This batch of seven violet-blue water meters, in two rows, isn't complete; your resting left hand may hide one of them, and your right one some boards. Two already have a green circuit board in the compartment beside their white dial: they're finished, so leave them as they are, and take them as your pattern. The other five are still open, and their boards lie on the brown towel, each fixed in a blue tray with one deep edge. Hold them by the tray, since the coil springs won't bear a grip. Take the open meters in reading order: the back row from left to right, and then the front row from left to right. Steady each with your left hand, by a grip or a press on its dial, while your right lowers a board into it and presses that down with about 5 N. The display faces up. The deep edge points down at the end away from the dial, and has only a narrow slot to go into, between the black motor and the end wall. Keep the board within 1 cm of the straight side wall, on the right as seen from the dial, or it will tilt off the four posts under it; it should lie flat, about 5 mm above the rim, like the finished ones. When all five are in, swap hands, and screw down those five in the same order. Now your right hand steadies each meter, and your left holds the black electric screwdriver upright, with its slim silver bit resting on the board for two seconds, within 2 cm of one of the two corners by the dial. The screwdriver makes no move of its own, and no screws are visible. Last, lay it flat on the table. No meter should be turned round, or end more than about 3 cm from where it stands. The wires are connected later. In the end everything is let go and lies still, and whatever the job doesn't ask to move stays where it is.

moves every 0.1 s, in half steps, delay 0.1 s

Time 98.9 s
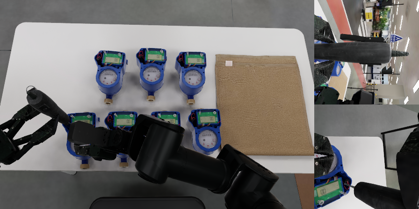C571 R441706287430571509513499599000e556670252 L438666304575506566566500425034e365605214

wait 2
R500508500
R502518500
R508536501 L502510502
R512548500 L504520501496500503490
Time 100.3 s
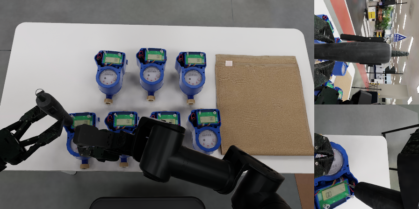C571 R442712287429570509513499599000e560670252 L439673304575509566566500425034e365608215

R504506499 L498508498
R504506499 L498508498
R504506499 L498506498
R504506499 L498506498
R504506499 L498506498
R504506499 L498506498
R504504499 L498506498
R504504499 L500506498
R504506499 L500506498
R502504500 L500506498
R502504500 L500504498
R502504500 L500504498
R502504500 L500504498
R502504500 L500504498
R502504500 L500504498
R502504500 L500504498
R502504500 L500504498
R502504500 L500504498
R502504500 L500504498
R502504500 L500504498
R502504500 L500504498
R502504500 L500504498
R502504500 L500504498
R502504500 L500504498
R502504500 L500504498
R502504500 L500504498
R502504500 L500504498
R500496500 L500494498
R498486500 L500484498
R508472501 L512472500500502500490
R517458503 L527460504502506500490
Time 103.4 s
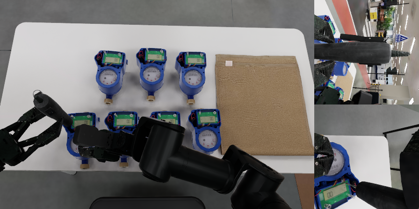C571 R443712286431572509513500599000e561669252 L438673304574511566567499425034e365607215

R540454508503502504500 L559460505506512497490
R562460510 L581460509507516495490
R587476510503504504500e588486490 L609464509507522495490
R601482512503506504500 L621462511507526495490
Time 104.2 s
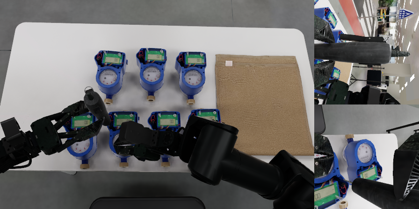C571 R474707288432573512517500599000e586665247 L470671304587513547548498412034e366616221

R504486501 L523468506508504497490
R496488503 L515470506508504497490
R492486503 L509472505505502495490
R492486503 L507472505505502495490
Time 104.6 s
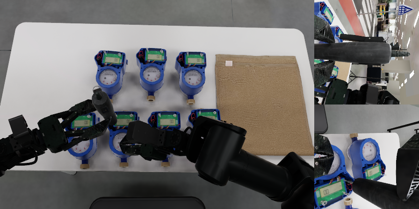C571 R475707288432572512517500599000e589663246 L472670304588513546546499411034e366617222

R492486503 L505474505505500495490
R490486504 L505474505506500497490
R492490503 L505480503
R494494501 L504488501
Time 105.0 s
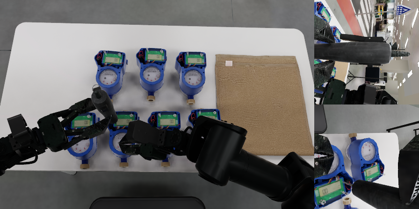C571 R475706288431572512517500599000e589663246 L472667305588511546546500411034e366617222

R496496501 L502494500
L502496500
hold
hold
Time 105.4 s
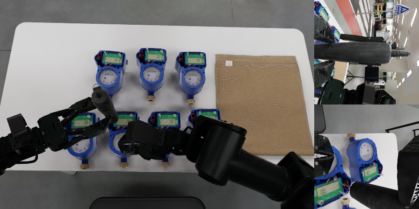C571 R474705288431571512517500599000e589664246 L473667304588510546546500411034e366617222

hold
R500508502
R502518502
R506536497 L500508502498500502490
R509548494 L500518502497500505490
R511540492 L502530502497500507490
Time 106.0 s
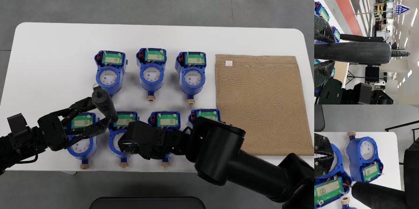C571 R474708289430570513517499599000e589664245 L473668305588511546546500411034e366617222

R513528494 L503536504497500507490
R508514497 L500532502
R506510497 L498524500
R503506495 L498516498
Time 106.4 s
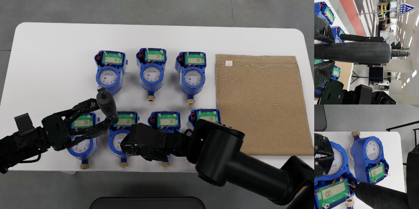C571 R475712289431571513517499599000e591663243 L473672305588515545546500411034e366619223

R503506495 L498510498
R504506497 L500508498
R504504497 L500508498
R504504497 L500508498
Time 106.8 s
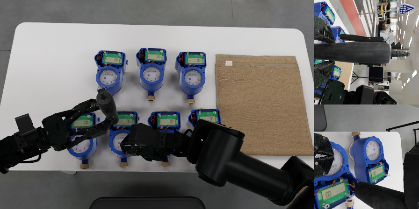C571 R475712289431571512517499599000e591663243 L473673305588514545546500411034e366619223

R502504498 L500508498
R502504498 L500508498
R502504498 L498508498
R502504498 L498508498
R502504498 L498506498
R502504500 L498506498
R502504500 L498506498
L498506498
L498506498
L498506498
L498506498
L500506498
L500504498
L500504498
L500504498
L500504498
L500504498
L500504498
L500504498
L500504498
L500504498
L500504498
L500504498
L500504498
L500504498
L500504498
R500492500 L500492500
R498480500 L500480500
R512466502500504502500 L518470499
R525452506503504504500 L536462500502504500490
R563458512505508503500 L577462502503508495490
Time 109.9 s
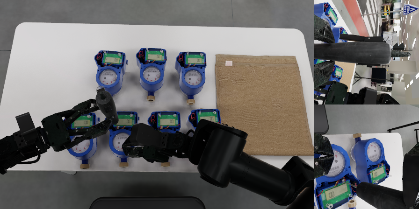C571 R479709287432572512518501598000e595662241 L475673304587519545546499411034e367620225

R590466516505510503500 L605460507507510493490
R616482514502512502500 L631460505507512493490
R626484514502514502500 L639460510507512495490
R634490515504514501500 L647456507507514493490
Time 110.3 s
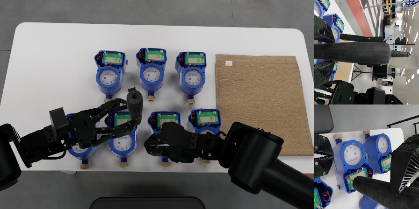C571 R501706288432572517526501597000e609651231 L497673305590519539540498408034e372631234

R634490515504514501500 L645456507507512493490
R638492512502514500500 L639460510507510495490e579582572
R638494514504514497500e562352458 L639462510505512495490e590578570
R622496513504510497500e543342493 L622460513505510493490
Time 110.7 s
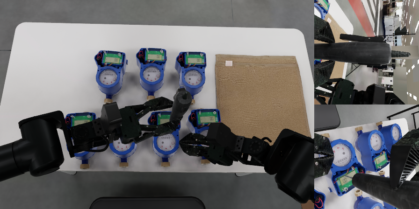C571 R528705290434571525535500594000e624627221 L525671305593519531532499405034e386646248

R601498508502508500500 L604462514505508493490
R570498507502506498500 L569468511505504493490
R547502502 L546470507505502493490
R514496500 L522474509505500495490
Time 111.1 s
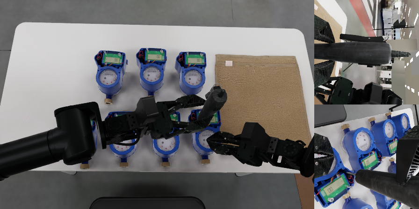C571 R543705291436572528540499592000e628603223 L539670306595518527528499404034e397653256

R501492506 L511470506503500495490
R493490505 L503472508
R491490508 L505470507503500493490
R493490507 L505468505505500493490
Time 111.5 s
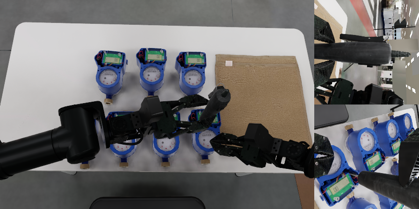C571 R545706290437572528540500592000e628600225 L541671306594519527528499404034e399653257

R491488508 L505468505505500493490
R495492505 L503476504
R496494503 L502484502
R498496502 L502490500
